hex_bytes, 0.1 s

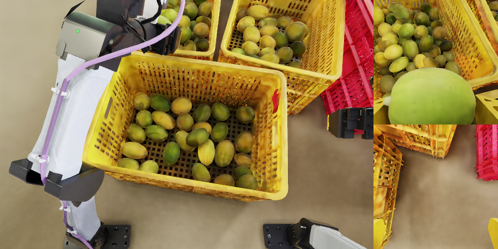R 392 449 185, 1 89 45, 100 -2 1, 93. L -66 401 405, 28 64 72, 93 0 -36, 68. Camera 753, 0 93 36, 100 0 0

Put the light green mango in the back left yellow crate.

8267967D77F68017EB3B48377CD8647F08577C84CC
